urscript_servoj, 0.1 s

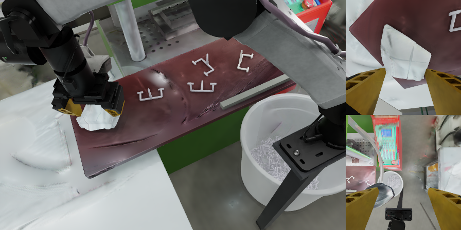R joints -12 76 98 -84 -7 -11, 272 -241 389, 49 2 -87, 1 -100 -1, 94. L joints 56 138 121 -71 0 86, 265 597 116, 1 3 -100, -49 -87 -3, 73. Camera -112 535 520, 57 -16 -81, -41 -90 -11
servoj([-0.2165, 1.3251, 1.7088, -1.4612, -0.1138, -0.1957]) # right
rq_move(0) # right
servoj([0.9768, 2.4067, 2.1091, -1.2392, 0.0006, 1.4929]) # left
rq_move(56) # left

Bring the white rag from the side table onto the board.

servoj([0.9722, 2.4207, 2.0676, -1.1829, 0.0014, 1.5095]) # left
rq_move(53) # left
